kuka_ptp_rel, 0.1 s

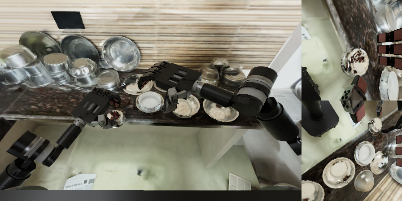R joints 161 -74 -135 -102 46 52 15, 515 -41 224, -21 84 -51, 95 5 -31, 109, tips -34 85 167, 45 202 221, 42 229 196, 41 248 164. L joints 57 60 127 109 6 -27 139, 551 207 79, 19 -90 -40, -95 -28 17, 78, tips -28 -96 160, -6 -180 187, -13 -203 162, -15 -218 131. Torso joints 76. Base. Camera 110 1 685, 66 1 -75, 0 -100 -1

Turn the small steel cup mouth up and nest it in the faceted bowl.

R: GRIP(109.4)
L: PTP_REL {A1 -0.94, A2 -0.63, A3 0.75, A4 0.57, A5 -2.03, A6 -1.95, A7 1.01}
L: GRIP(94.6)
L: SET_index({index_x 11.2, index_y -10.8, index_z 7.7})
L: SET_middle({middle_x 12.1, middle_y -12.0, middle_z 7.8})
L: SET_ring({ring_x 11.6, ring_y -12.1, ring_z 7.2})
